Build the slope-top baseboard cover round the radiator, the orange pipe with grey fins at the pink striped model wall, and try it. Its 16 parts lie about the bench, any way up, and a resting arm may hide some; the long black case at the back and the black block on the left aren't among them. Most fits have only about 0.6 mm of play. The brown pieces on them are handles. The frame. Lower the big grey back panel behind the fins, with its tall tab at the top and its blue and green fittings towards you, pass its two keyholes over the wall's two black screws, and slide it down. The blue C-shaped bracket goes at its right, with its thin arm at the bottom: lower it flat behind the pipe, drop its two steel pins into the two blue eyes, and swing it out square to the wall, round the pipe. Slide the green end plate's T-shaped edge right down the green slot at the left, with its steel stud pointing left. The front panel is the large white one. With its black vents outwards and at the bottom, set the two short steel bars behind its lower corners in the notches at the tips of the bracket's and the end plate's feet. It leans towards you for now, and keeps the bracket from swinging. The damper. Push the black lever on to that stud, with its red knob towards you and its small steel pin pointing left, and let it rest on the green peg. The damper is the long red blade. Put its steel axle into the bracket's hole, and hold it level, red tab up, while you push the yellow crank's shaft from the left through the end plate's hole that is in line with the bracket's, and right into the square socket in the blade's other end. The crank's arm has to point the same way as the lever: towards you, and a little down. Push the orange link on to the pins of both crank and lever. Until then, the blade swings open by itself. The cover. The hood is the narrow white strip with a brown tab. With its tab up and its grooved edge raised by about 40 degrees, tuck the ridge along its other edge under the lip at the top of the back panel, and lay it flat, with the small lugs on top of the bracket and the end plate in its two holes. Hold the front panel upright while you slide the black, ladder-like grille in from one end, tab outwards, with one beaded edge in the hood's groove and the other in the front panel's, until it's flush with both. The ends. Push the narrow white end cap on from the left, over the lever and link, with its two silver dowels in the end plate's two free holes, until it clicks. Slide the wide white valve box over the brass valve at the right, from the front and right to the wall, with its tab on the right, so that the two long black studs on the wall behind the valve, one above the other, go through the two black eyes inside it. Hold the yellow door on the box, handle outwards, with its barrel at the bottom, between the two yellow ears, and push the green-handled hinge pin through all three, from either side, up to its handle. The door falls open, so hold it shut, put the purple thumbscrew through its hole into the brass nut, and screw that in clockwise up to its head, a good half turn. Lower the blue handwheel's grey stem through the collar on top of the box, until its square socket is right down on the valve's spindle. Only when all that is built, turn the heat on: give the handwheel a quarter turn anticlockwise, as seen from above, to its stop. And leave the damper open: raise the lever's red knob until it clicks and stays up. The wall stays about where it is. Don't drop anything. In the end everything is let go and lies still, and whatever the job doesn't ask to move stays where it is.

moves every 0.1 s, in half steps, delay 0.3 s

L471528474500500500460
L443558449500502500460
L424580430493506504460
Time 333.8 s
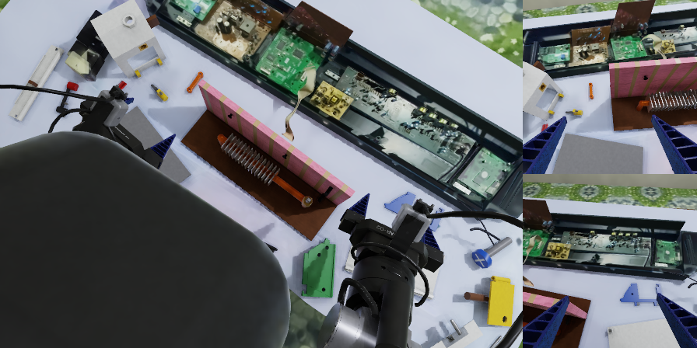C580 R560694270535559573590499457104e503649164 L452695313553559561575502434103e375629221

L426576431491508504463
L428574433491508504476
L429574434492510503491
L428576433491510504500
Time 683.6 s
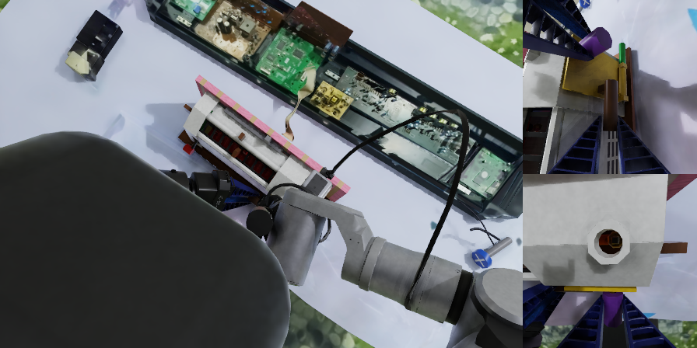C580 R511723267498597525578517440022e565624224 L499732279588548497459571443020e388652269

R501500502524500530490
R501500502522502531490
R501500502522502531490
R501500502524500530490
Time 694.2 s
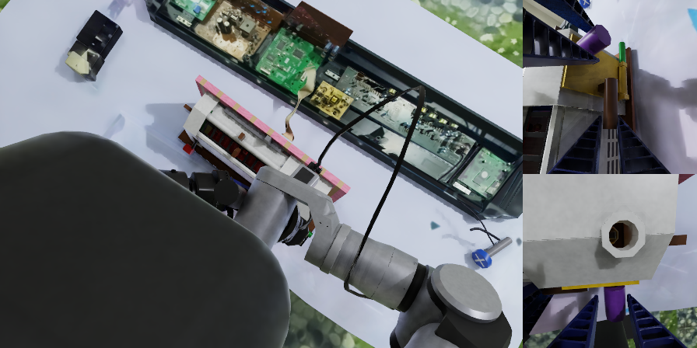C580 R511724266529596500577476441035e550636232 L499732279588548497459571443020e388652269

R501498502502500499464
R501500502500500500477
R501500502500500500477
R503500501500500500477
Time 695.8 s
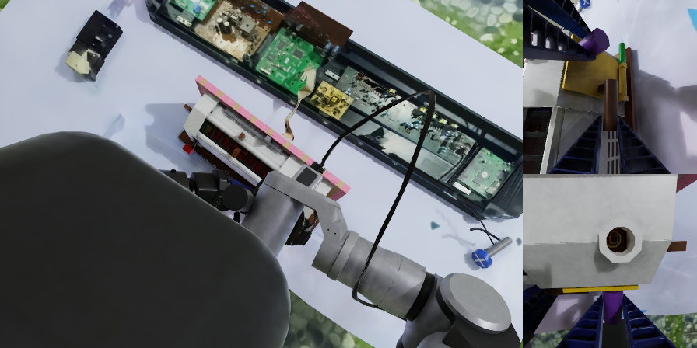C580 R512724267509598516579503439023e558635223 L499732279588548497459571443020e388652269

R500500500522502531490
R500500500522500531490
R500500500524500530490
R500500500524502530490
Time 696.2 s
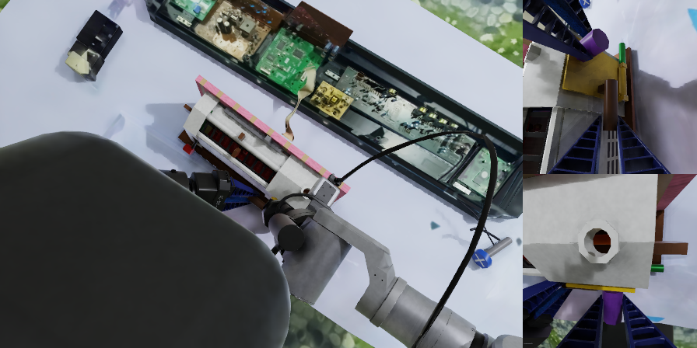C580 R511723267487593533575532442023e567630206 L499732279588548497459571443020e388652269

R500500500522502531490
R501500502521502529490
R503500501523502528490e507488493
R503500501524500530490
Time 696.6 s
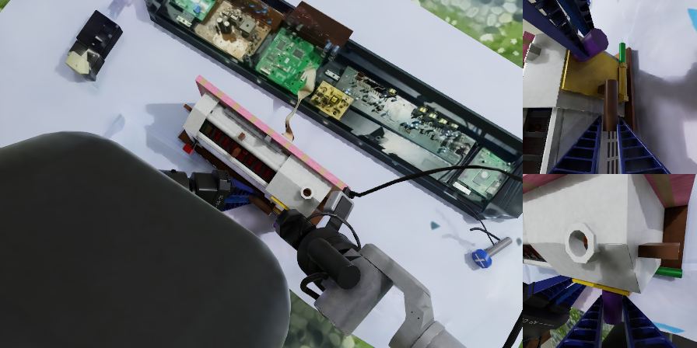C580 R511723268467581549564557449023e570626195 L499732279588548497459571443020e388652269

R503502501523500528490
R503504501523500528490
R503502501521500529490e485526536
R503502501523498528490e475540531
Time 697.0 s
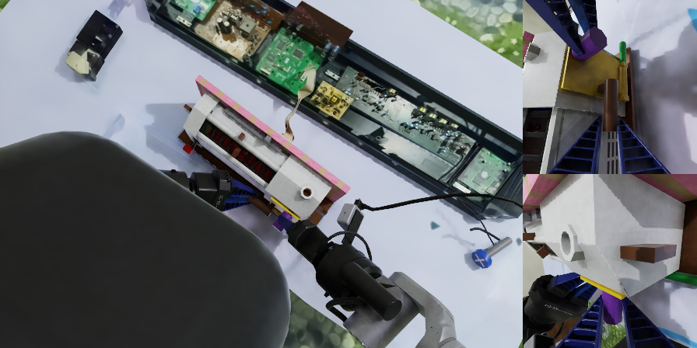C580 R510722268451562562549578461023e571625195 L499732279588548497459571443020e388652269

R503502501523498528490
R504502502523500528490
R503504501513500516490
R503504501
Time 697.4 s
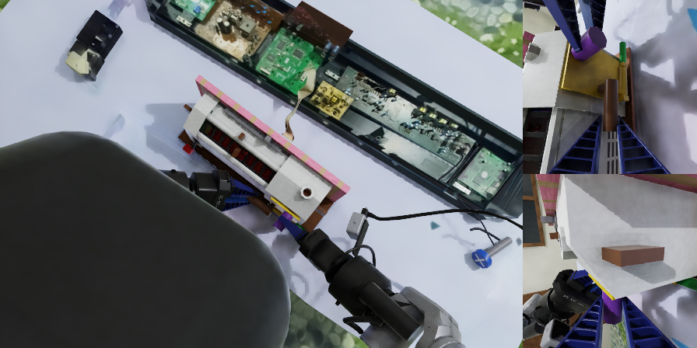C580 R510721268439538570530592476023e567631200 L499732279588548497459571443020e388652269

Re496504491
Re496504491
hold
hold
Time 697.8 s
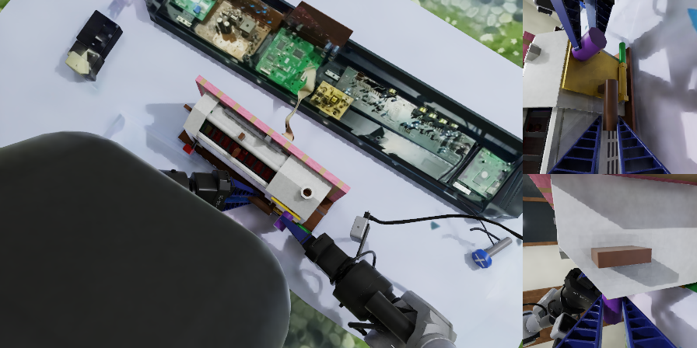C580 R510721268437529572523595481023e562637202 L499732279588548497459571443020e388652269

hold
R500502500500502500518
R500502500500502500518
R498502501500500500514
hold
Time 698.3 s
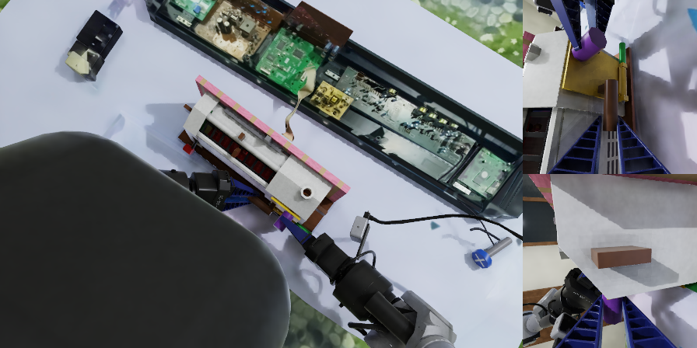C580 R511722268437529572523596481025e562637201 L499732279588548497459571443020e388652269

hold
hold
hold
R499502498481500474500
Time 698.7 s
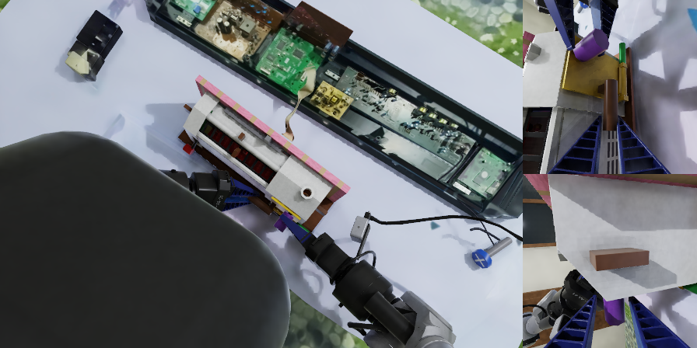C580 R511722269438529573523596481039e564635200 L499732279588548497459571443020e388652269

R501504497460500450500
R493488504458500446500e556418466
R490486499467498460500e529450474
R488486496468496461500e511480476
R489486498478498474500
R491490504477500472500
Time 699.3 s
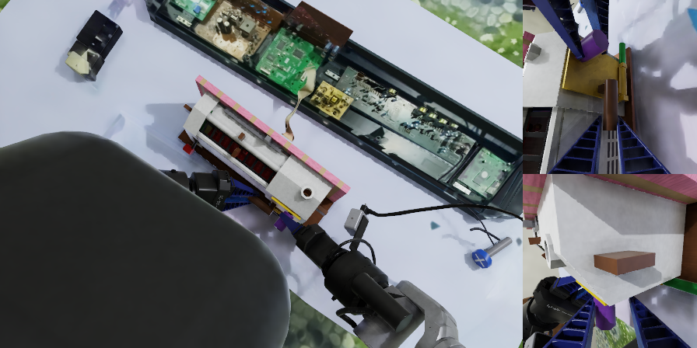C580 R512725268454565561551575459040e570626196 L499732279588548497459571443020e388652269

R499498498478500474500
R492490505478498469500
R501496502479500471500
R491488508474498464500
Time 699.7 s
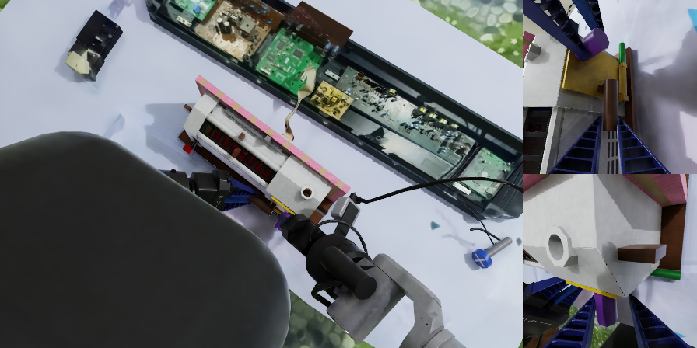C580 R511724267469583547566554447040e570626197 L499732279588548497459571443020e388652269

R503498498459498448500
R489492505456496443500e407556647
R501496504456496440500e382546641
R501498502454500440500
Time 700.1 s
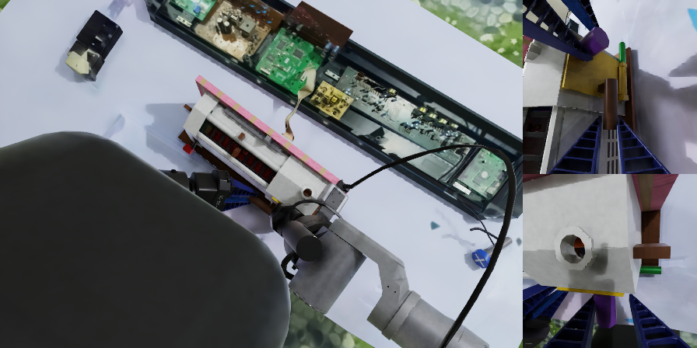C580 R512724266497597524577517438040e562632213 L499732279588548497459571443020e388652269

R508496502452500438500
R508498502474500464500
R508500502495502489500e478492521
R509500499499500498460e503492508
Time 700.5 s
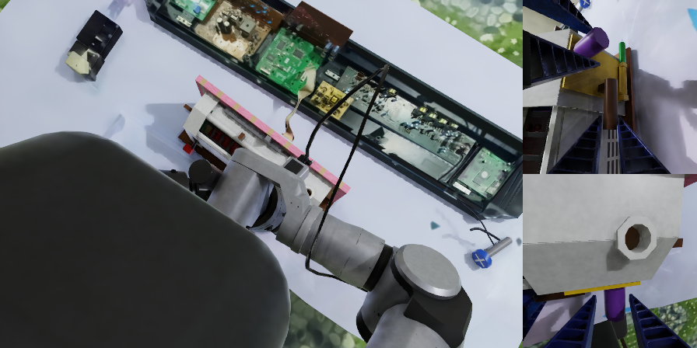C580 R511724266540591491574463444040e541639238 L499732279588548497459571443020e388652269

R504500502500498500460
R502500499500500500475
R502500499500500500478
R502500499500500500478
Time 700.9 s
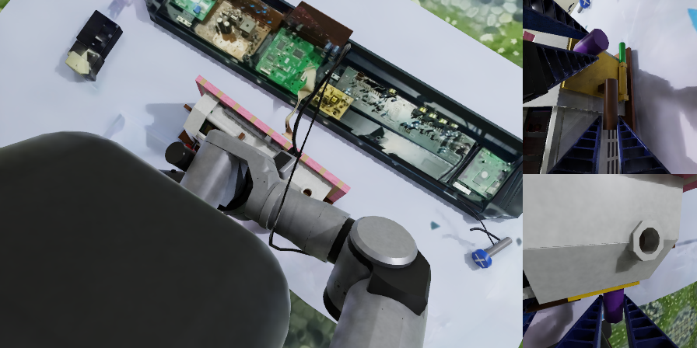C580 R512723266544589489572458444022e533638244 L499732279588548497459571443020e388652269

R502500499500500500478
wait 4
R501502502510500512490
R499502503519500526490
R499500503522500531490
R499500503524500530490e581480452
R499500503524500530490e575478446
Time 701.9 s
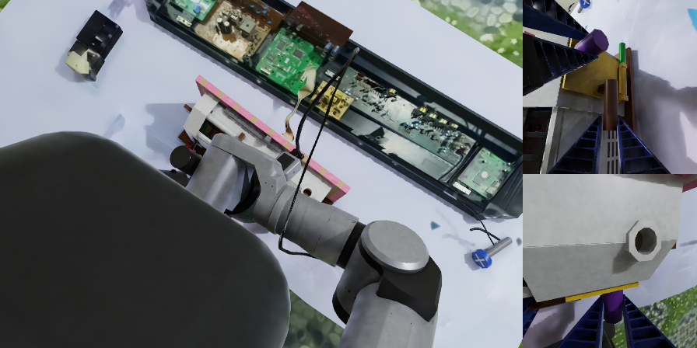C580 R512724267536593495575468442022e540637240 L499732279588548497459571443020e388652269

R499500503524500530490
R498500504524500530490
R499500503524500530490
R499500503525500531490
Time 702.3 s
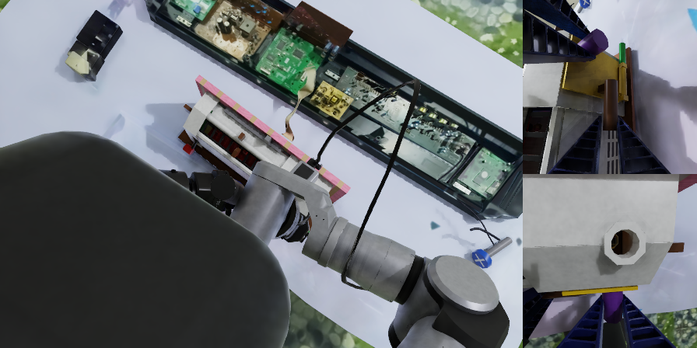C580 R512724267514598512579496438022e555634228 L499732279588548497459571443020e388652269

R499500503524500530490
R499500503524502530490
R499500503524502530490
R501500502524500530490
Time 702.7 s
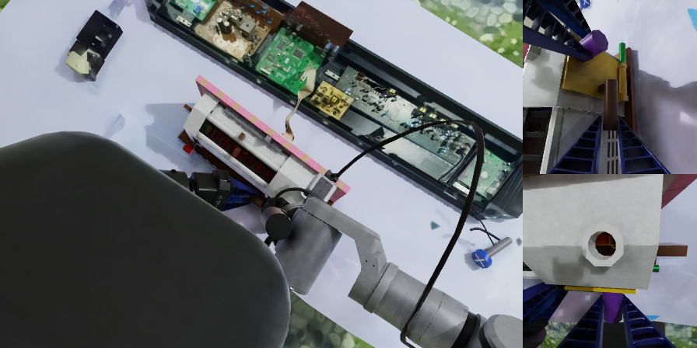C580 R512723267492595529577525441022e566630212 L499732279588548497459571443020e388652269

R501500502524500530490
R499500503522502531490e505490449
R501500502521502529490e503490467
R504500502523502528490
